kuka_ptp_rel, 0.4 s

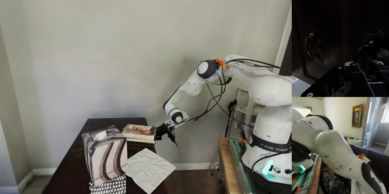R joints -52 70 19 -91 85 143 -65, 608 -257 -101, 73 40 -55, 49 26 83, 17. Camera 294 672 513, 34 -90 -27, -93 -36 4

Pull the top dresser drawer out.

PTP_REL {A1 -0.21, A2 0.36, A3 0.05, A4 0.37, A5 -0.64, A6 -0.53, A7 0.13}
GRIP(18.1)
